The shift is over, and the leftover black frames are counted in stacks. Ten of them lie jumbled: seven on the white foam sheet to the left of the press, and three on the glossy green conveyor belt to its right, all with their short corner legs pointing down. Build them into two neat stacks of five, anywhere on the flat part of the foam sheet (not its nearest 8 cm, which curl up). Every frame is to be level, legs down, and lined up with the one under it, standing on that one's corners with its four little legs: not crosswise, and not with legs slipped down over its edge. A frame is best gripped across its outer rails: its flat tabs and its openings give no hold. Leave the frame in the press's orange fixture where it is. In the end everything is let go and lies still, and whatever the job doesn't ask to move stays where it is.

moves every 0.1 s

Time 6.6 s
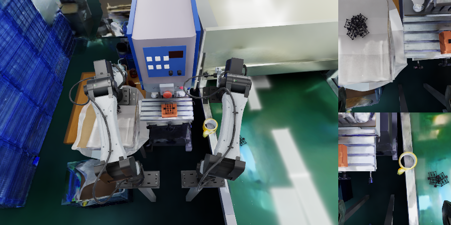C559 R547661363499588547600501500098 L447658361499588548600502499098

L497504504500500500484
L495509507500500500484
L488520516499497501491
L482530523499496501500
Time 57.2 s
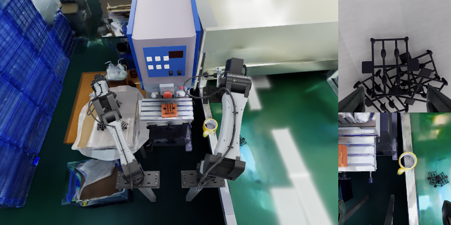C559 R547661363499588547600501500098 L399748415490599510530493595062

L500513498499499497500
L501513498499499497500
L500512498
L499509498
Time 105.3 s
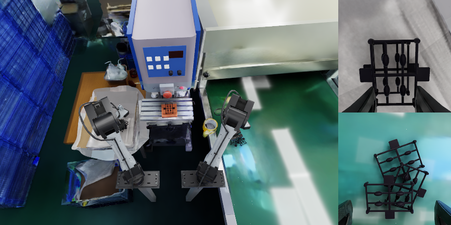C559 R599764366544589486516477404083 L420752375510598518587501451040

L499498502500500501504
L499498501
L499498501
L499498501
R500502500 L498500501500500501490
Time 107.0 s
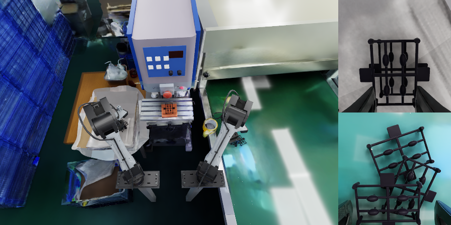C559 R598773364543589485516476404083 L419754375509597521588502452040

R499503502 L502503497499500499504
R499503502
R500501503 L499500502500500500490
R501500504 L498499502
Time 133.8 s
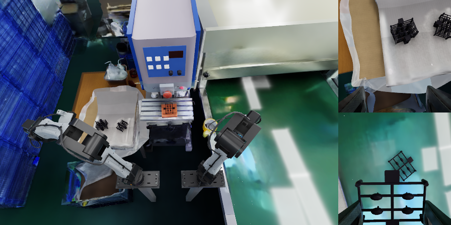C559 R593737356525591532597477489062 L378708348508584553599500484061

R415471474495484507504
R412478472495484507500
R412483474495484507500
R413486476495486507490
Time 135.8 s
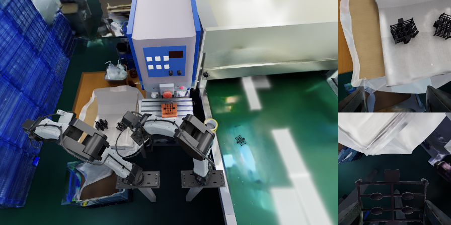C559 R458723346481595524569495572062 L378708348508584553599500484061

R427501521499486502504
R432506530499484501500
R442511542498484500500
R450514549498483500490
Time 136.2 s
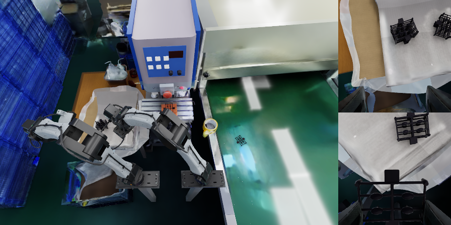C559 R434727357475595520558498581062 L378708348508584553599500484061

R463518552498487499490
R471521548498489498504
R480525532498491497500
R485528520498492497500
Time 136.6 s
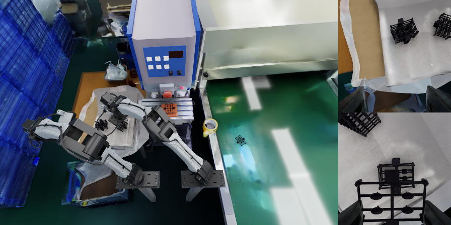C559 R423734375473595518552499586062 L378708348508584553599500484061

R494528506498494497490
R497527501498496498490
R499525499499498498504
R498526500
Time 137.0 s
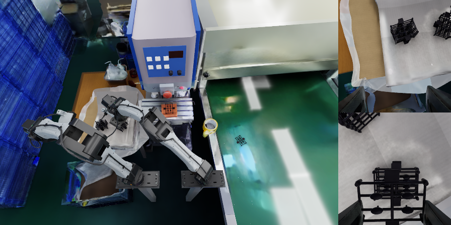C559 R422743376475596515548499588062 L378708348508584553599500484061

R498520501500499500490
R499514500
R500508500500499500504
R500506500
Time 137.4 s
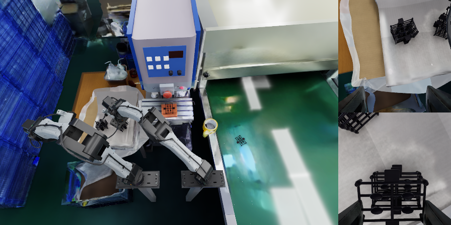C559 R421745376474595515548499588062 L378708348508584553599500484061

R501506499
R502506499499500499490
R502505499
R502504499499500499504
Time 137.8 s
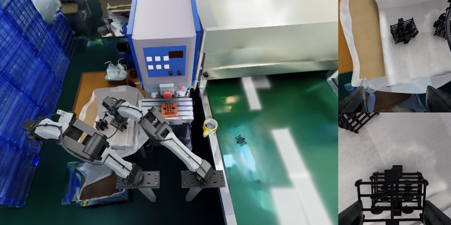C559 R421746376474596515548499588062 L378708348508584553599500484061

R501503499
hold
R501500500500500500490
hold
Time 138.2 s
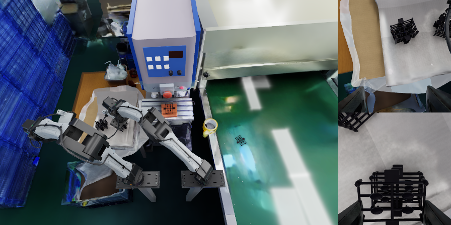C559 R422747376475596514548500588062 L378708348508584553599500484061

R501501500500500499504
R501502501
R502505502501500498500
R503508503502501497490
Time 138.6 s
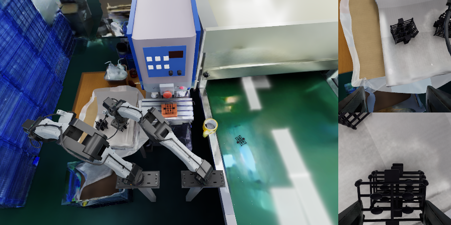C559 R422748376475596514548500588062 L378708348508584553599500484061

R503507503503501498490
R502504504503501498504
R500501504503501499500
R499498504
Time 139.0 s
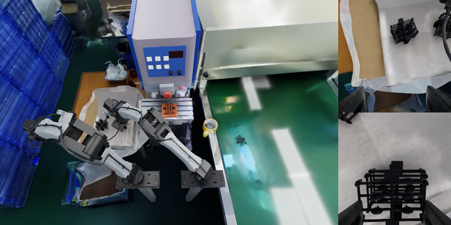C559 R423750376477596514548499588062 L378708348508584553599500484061

R499498504503501500490
R499498504
R499498503502501500504
R499499502
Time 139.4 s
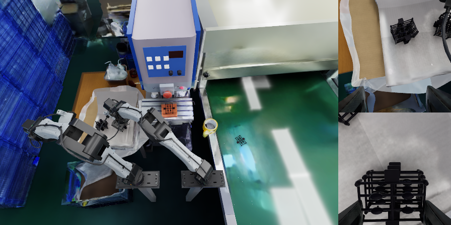C559 R423750376477596515548498588062 L378708348508584553599500484061

R499499501501500500490
hold
R499499500501500500504
hold
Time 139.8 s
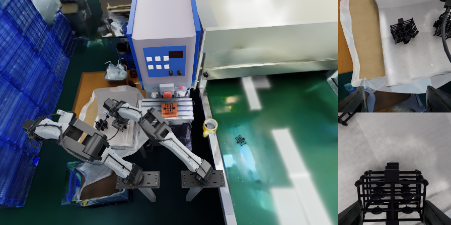C559 R423750377477596516548497588062 L378708348508584553599500484061

R499499500500500500490
hold
R500499500500500500504
R500499500500500500522
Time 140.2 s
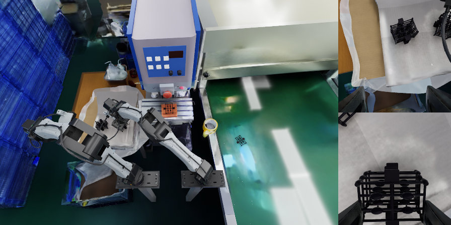C559 R423750377477596516548497588065 L378708348508584553599500484061

R500499500500500500521
R500499500500500500514
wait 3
R498493501500500501500
R496486502501500502500
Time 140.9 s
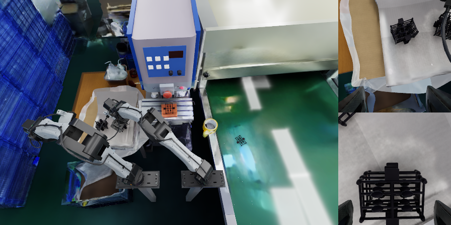C559 R423750377477596516548497588082 L378708348508584553599500484061

R497473502502500503500
R497461501502500504500
R503448497502500504500
R507433493503500505500
